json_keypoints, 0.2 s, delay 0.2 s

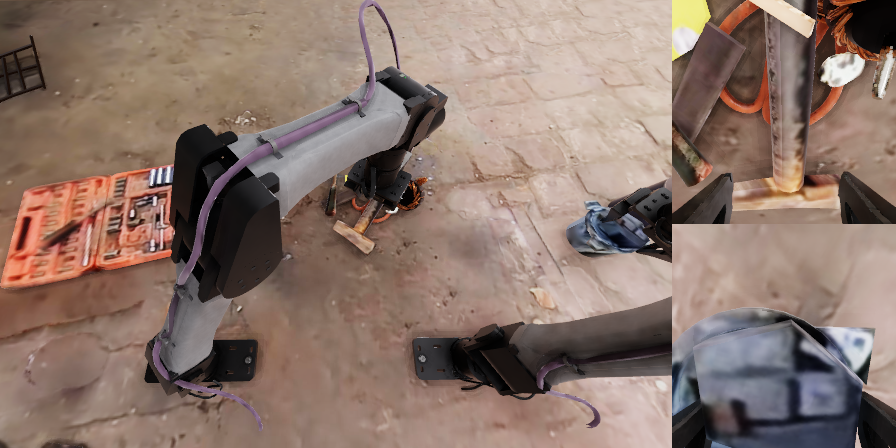R 222 -577 99, 8 -15 -99, -85 -52 1, 73. L 306 -82 91, 0 0 -100, -52 -85 0, 54. Camera 60 -1 554, 38 0 -92, -1 -100 0
{"right": {"points": [211.8, -559.7, 217.0, 261.1, -553.0, 98.4, 182.3, -601.6, 99.0]}, "left": {"points": [306.9, -81.7, 211.0, 287.2, -113.2, 91.1, 325.5, -50.1, 90.9]}}

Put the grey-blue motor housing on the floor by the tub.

{"right": {"points": [214.6, -568.2, 214.4, 250.2, -579.0, 97.5, 206.0, -605.1, 97.7]}, "left": {"points": [306.0, -82.5, 191.6, 286.3, -114.6, 71.8, 325.0, -50.7, 71.5]}}
